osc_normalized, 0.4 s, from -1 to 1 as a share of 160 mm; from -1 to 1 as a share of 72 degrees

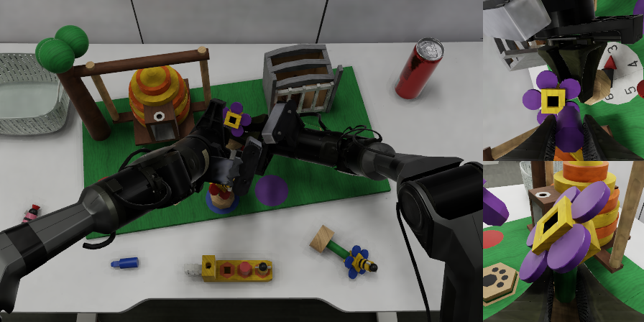R 407 12 124, 32 92 -22, 95 -33 1, 15. L 353 31 201, 64 -25 -73, -68 26 -69, 17. Camera -1 -8 889, 41 1 -91, 2 -100 0

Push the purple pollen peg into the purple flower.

[0.000, 0.000, 0.000, 0.000, 0.000, 0.000, 1.00, -0.006, -0.002, -0.002, 0.002, 0.002, -0.003, 1.00]
